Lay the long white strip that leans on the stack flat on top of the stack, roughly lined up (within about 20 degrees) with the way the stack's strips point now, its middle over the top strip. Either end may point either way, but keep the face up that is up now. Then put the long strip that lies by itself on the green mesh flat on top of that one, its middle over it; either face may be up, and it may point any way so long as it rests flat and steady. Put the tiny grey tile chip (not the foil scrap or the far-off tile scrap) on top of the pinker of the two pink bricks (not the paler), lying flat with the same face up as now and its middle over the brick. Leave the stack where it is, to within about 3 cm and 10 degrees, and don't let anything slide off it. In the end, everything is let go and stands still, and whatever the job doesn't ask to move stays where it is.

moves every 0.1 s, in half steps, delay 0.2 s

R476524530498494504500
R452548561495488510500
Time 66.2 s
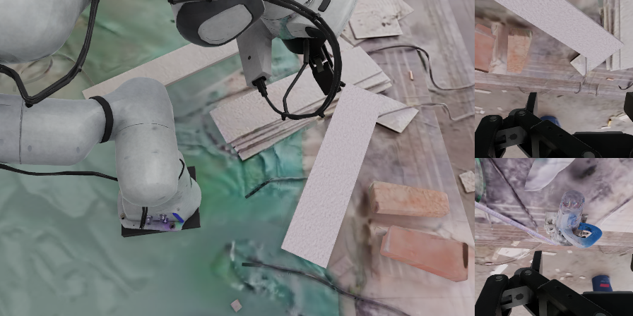C565 R566634175548587508487498599088e416590170 L543631353549587507484501599088e395590319

R430568589493484514492
R414574608495482514492
R406572614497482510488
R404570614497482510500
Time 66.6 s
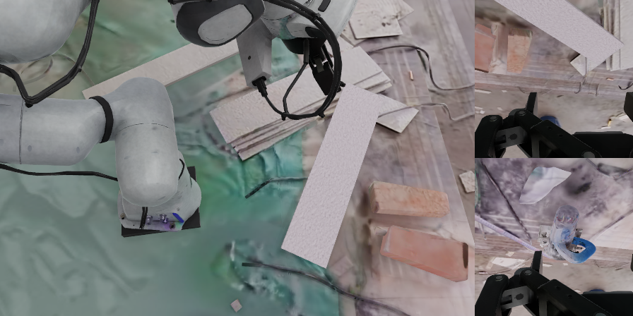C565 R562641182541591507482501598085e415591169 L543631353549587507484501599088e395590319

R402570610497482508493
R404572608497484510500
R407574606497484510492
R409574606497484510495
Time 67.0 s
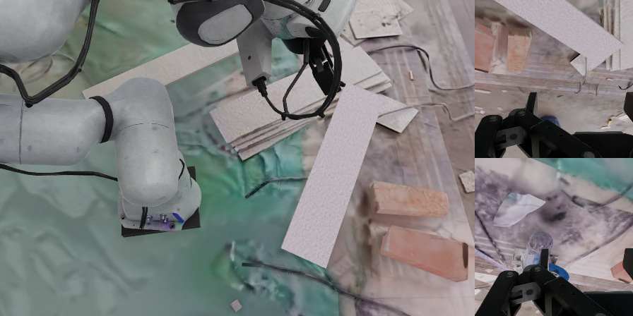C565 R549653198532594507471503596075e412597164 L543631353549587507484501599088e395590319

R409574604497484512492
R411574600495484512500e439574600
R418574589491484509492e448558585
R431572575489484507495
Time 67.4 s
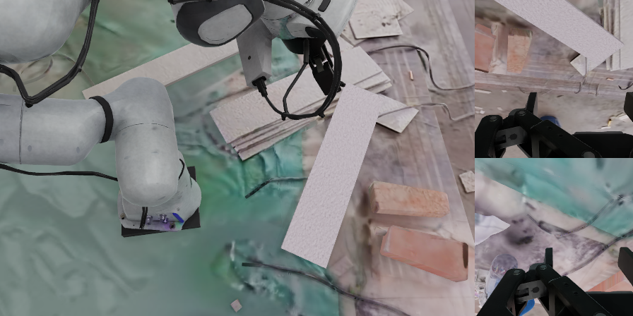C565 R535665216523597509462500593067e411600160 L543631353549587507484501599088e395590319

R433568576491482507492
R424568589495478512500
R413574602497476516492
R412578612497478518500
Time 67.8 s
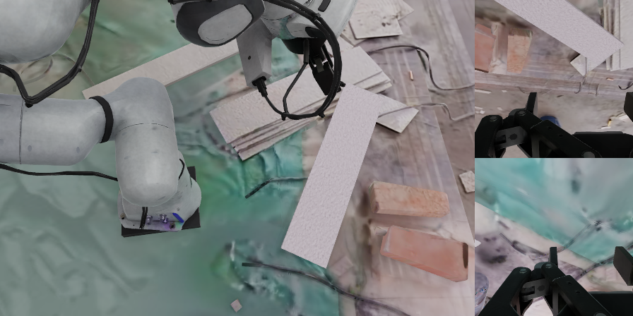C565 R524677228518598504456504590059e407602169 L543631353549587507484501599088e395590319

R410580616495480520492e572398535
R410582618495482522500e580394562
R416584615495484522493
R422584609497488520500
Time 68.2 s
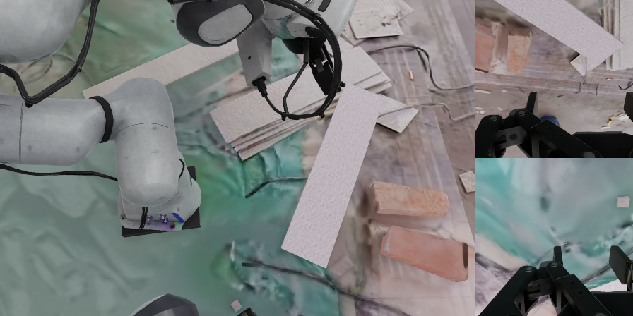C565 R512688241512599502445504583051e412595169 L543631353549587507484501599088e395590319

R442584588499492518500
R457584569499496516500
R475584546501500512500
R486584531503502510500
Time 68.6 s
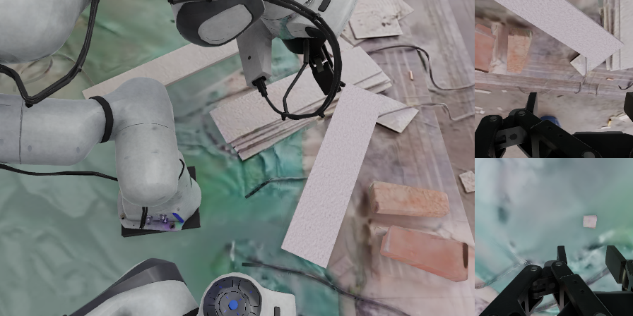C565 R502701254505600499438504578045e422583179 L543631353549587507484501599088e395590319

R491558521503502508500
R493532518504500506500
R495510518506500504500
R499500516506498502500
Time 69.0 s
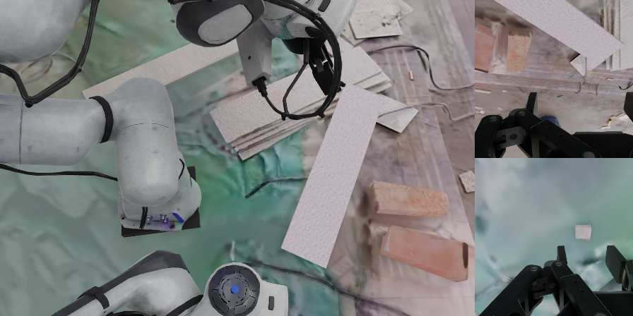C565 R500712257502600497438503579045e432577191 L543631353549587507484501599088e395590319

R501498514
R501498512
R501498510
R502500506
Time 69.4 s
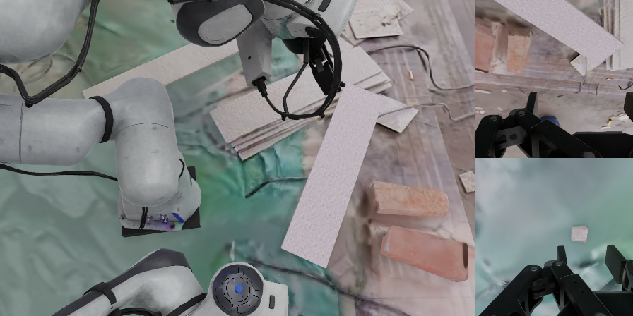C565 R499713258500600498438501579045e435575192 L543631353549587507484501599088e395590319

hold
hold
hold
hold
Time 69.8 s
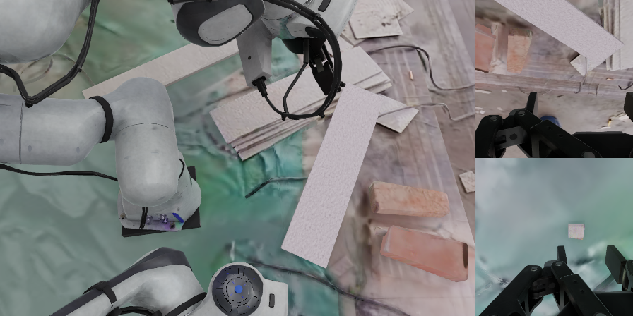C565 R499713259500600500438500578045e435575193 L543631353549587507484501599088e395590319

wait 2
R496518500
R494534498500502500500
R492548497
R490554497500504502500
